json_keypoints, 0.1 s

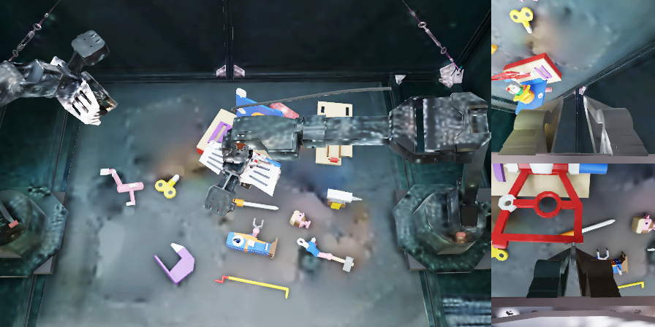R 74 -25 117, 1 0 -100, -45 -89 -1, 5. L 201 240 235, 38 -48 -79, 76 65 -2, 25. Camera -313 -21 961, 45 -1 -89, -1 -100 1
{"right": {"points": [72.2, -25.4, 237.0, 79.1, -14.5, 117.0, 68.1, -36.5, 116.9]}, "left": {"points": [155.3, 297.6, 329.5, 218.4, 254.9, 234.1, 184.0, 225.6, 235.2]}}

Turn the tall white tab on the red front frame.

{"right": {"points": [105.5, -43.5, 262.4, 102.6, -30.4, 142.8, 93.3, -48.1, 142.7]}, "left": {"points": [155.2, 297.6, 329.6, 218.7, 255.1, 234.2, 183.8, 225.4, 235.3]}}
